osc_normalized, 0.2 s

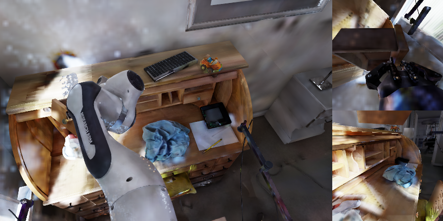R 558 261 737, 27 74 -62, -56 65 52, 18. Camera 67 37 1334, 57 -17 -80, -27 -96 1

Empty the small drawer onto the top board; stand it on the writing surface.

[-0.009, -0.058, -0.174, -0.038, -0.068, 0.109, 1.00]
